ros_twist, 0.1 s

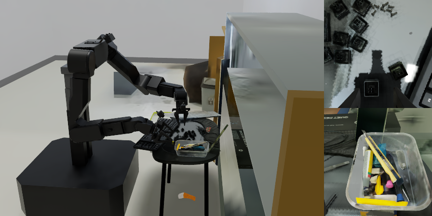R 448 -224 88, 94 0 -35, 0 -100 0, 99. L 490 52 39, 8 -44 -90, -98 -18 0, 30. Camera 562 -1767 802, -10 93 -34, 99 10 0

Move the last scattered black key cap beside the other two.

right_twist: {linear: {x: 0.000, y: 0.000, z: 0.000}, angular: {x: 0.00, y: 0.00, z: 0.00}}
right_gripper: {position: 0.099}
left_twist: {linear: {x: -0.003, y: -0.012, z: -0.033}, angular: {x: -0.05, y: -0.01, z: -0.08}}
left_gripper: {position: 0.032}
